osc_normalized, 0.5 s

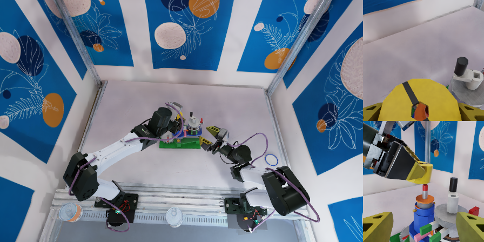R 267 -97 223, 55 82 18, 83 -55 0, 55. L 348 44 245, 78 -41 -47, -49 -87 -5, 57. Camera -165 18 991, 55 0 -84, 4 -100 3

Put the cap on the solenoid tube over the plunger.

[0.000, 0.000, 0.000, 0.000, 0.000, 0.000, -0.19, -0.001, -0.008, -0.020, -0.004, -0.011, 0.002, 0.02]
